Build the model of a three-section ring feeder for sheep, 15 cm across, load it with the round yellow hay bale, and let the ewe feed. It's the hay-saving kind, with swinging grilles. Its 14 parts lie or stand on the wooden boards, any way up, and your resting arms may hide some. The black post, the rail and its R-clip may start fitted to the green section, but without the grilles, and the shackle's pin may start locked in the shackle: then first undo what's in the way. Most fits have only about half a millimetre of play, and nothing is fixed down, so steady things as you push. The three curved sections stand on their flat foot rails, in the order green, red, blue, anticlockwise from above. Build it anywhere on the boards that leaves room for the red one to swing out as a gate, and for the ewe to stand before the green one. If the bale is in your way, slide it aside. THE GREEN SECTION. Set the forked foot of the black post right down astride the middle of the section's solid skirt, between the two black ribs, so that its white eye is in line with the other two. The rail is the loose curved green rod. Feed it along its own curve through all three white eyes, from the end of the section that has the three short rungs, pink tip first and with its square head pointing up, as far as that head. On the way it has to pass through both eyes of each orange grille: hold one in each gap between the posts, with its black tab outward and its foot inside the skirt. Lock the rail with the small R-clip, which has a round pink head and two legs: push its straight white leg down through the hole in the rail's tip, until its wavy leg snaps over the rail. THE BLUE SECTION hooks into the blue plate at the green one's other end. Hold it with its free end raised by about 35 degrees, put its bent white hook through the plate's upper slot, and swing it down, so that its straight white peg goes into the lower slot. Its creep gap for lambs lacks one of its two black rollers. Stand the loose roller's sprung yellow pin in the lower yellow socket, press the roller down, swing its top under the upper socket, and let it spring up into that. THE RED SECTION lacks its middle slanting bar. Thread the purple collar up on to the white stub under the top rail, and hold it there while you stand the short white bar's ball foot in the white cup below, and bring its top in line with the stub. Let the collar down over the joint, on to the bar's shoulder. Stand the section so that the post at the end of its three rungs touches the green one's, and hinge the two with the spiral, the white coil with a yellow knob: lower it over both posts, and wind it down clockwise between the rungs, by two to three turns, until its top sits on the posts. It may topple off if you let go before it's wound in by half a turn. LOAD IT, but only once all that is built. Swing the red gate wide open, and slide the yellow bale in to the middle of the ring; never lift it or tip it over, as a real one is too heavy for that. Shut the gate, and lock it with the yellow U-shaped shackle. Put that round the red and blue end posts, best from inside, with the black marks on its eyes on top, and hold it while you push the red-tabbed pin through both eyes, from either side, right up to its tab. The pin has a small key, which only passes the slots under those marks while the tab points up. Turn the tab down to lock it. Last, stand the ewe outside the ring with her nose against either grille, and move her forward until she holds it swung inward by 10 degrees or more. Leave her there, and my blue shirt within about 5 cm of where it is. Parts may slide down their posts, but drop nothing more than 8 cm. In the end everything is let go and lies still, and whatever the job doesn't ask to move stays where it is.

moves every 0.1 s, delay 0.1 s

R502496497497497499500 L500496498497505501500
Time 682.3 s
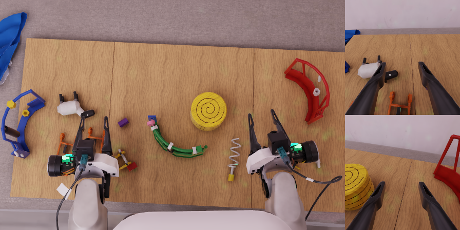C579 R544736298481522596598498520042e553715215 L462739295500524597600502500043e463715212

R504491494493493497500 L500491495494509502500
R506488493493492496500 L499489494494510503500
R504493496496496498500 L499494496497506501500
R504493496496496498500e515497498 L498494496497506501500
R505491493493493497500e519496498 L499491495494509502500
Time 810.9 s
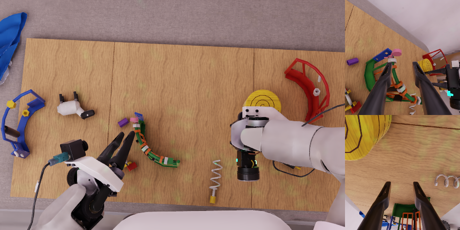C579 R532745287481597516500516401029e568674265 L480722285541534585570428495028e434703216

hold
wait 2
R508502498498504501500e505500498
R528509491494513503500e518501492
R549516482492524505500e532503483
R560518475491530506500e538503476
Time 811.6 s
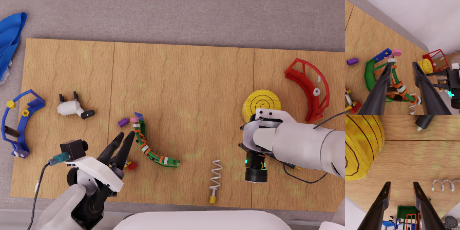C579 R540747284479597514486511402029e572674263 L480722285541534585570428495028e434703216

R556514473492528505500e534501475
R538509479495519503500e522500482
R515504490498508501500e509500492
R502501497
hold
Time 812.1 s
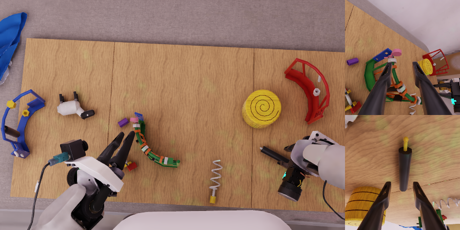C579 R558752276478597512454501411029e584674255 L480722285541534585570428495028e434703216

hold
hold
R498506500
R497511501
R496512501500501499500
R497508501
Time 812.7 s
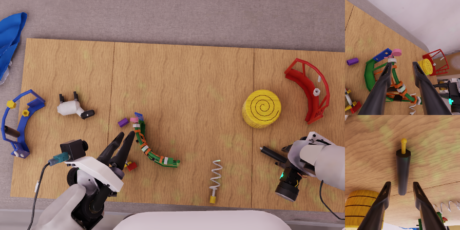C579 R558755276478597512454500411029e583676255 L480722285541534585570428495028e434703216

R498507501e500510496
R499508502e500511496
R500506500500501500471
R499502500500500500471
R500499500500500500485
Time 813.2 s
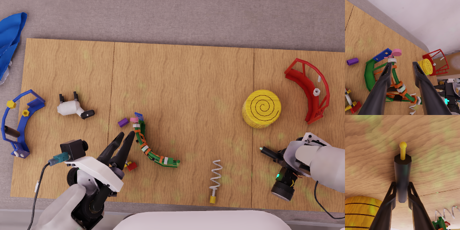C579 R557757276478597512453500412014e583680255 L480722285541534585570428495028e434703216

R500499500500500500488
R500499500500500500488
R500500500500499500488
R500494501
R500488501
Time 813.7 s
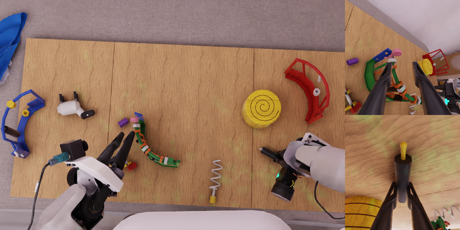C579 R557757276478597512453500412013e583679255 L480722285541534585570428495028e434703216

R500489501
R500489500
R500487500
R501486501
R501487501
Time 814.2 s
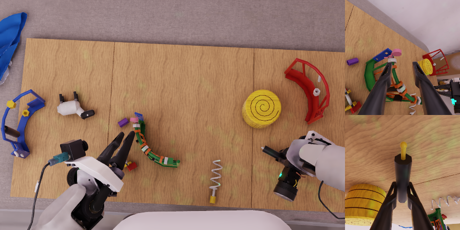C579 R557751276478597512454500411013e585675254 L480722285541534585570428495028e434703216

R500493500
R499498500
hold
hold
R485496506502498505490e497501503
R447486519507491519490e488505511
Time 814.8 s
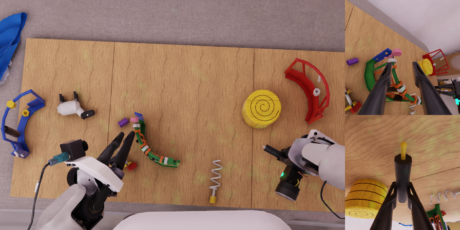C579 R556748276477597512454500411013e585674254 L480722285541534585570428495028e434703216

R406470526511484535490e477508519
R389454521511481543490e470510521
R400448510508483541490e471509518
R435461502504489528490e480506511
R475484500502496511490e491503504
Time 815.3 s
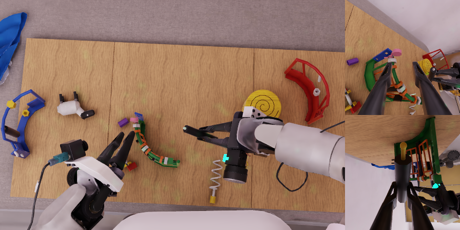C579 R511729284422562511481494402013e575677261 L480722285541534585570428495028e434703216

R496498500
hold
hold
hold
L501499501501501501500e499499501
L503496501503504503500e498498504
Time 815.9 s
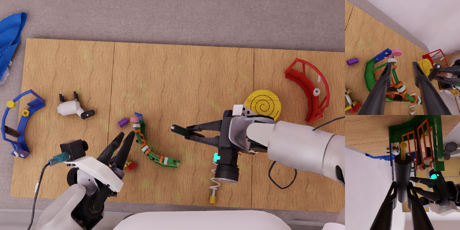C579 R508727284419558510483494402013e573678262 L480722285541534585570428495028e434703216

L507492502508507506500e497497507
L512487502512511509500e496495511
L515484502515514511500e494493514
L517483500518516514500e493491516
L518483497521519517500e492489517
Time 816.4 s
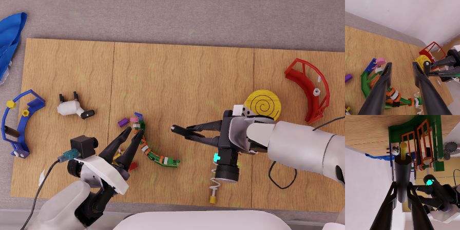C579 R508727284419558510483494402013e573678262 L485716286552525582576444469028e432700221

L518484494522521519500e491486518
L516486492523521521500e491484518
L514490490524522523500e491482517
L510494488523522525500e491480515
L505498487523522526500e491478513
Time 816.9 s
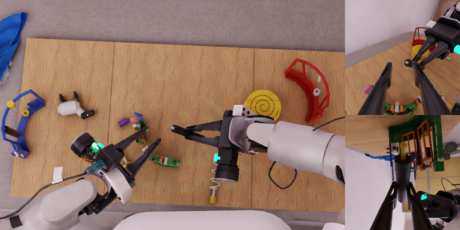C579 R508727284419558510483494402013e573678262 L493709282573518566568495426028e427692230

L500502488523521527500e491477511
L494506489522519528500e492477508
L489508491521517528500e492477505
L485510493519516527500e493478503
L482510495517514526500e494480500
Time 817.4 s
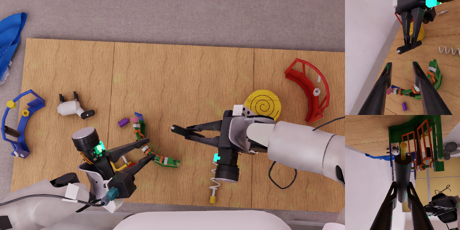C579 R508727284419558510483494402013e573678262 L491712276580535548525552418028e423681234

L480509497515511524500e494482498
L479508499514509522500e495484497
L479507500512508520500e496486496
L481505501510506517500e497488496
L485504501508504514500e498491496
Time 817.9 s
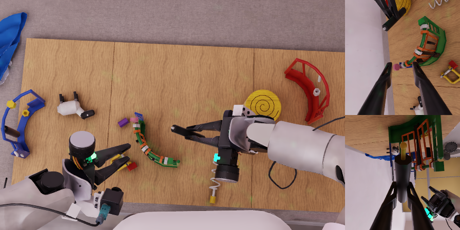C579 R508727284419558510483494402013e573678262 L481717274570555545485573433028e420673233

L489502501506503510500e498494497
L493501501503502505500e499496498
L497500500e500498499
hold
hold
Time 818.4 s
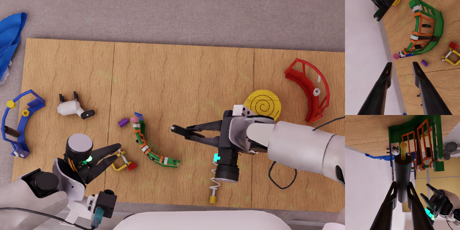C579 R508727284419558510483494402013e573678262 L477717275565560546473575439028e420670232

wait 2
L501500500e500500501
L503499501502503501500e501501502
L507497501505506501500e502501505
L511496501508509501500e503501507
L515494501510512501500e504502509
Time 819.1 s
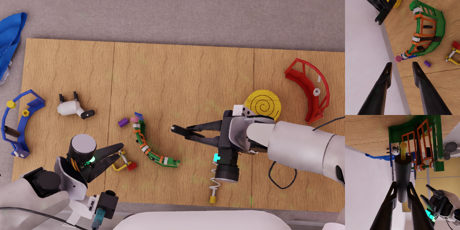C579 R508727284419558510483494402013e573678262 L479717275567559545467578447028e420670234

L518493501511515501500e505502511
L520492501513517502500e506501514
L521492499515519503500e507500515
L523492497517521503500e508499516
L523493496518524504500e510498517
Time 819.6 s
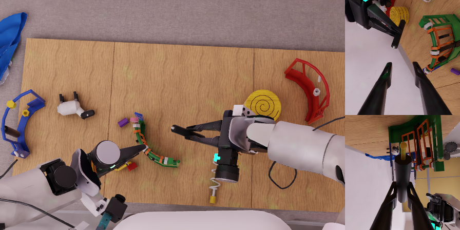C579 R508727284419558510483494402013e573678262 L488713275577553536453585477028e423670239

L523493494520526506500e511497518
L522494493521526507500e512495518
L521496491521528507500e514494519
L519498491522529509500e515492519
L516500491524529511500e516490518
